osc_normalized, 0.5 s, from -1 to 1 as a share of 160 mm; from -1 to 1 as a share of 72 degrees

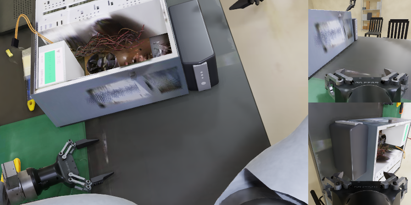R 590 -300 197, 35 67 -65, 1 70 72, 102. L 365 50 13, 27 -91 -31, -96 -28 0, 102. Camera -69 -189 865, 54 9 -84, -17 -96 -21

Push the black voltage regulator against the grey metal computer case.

[-0.003, 0.004, -0.002, 0.000, 0.000, 0.000, -1.00, 0.000, 0.000, 0.000, 0.000, 0.000, 0.000, -1.00]
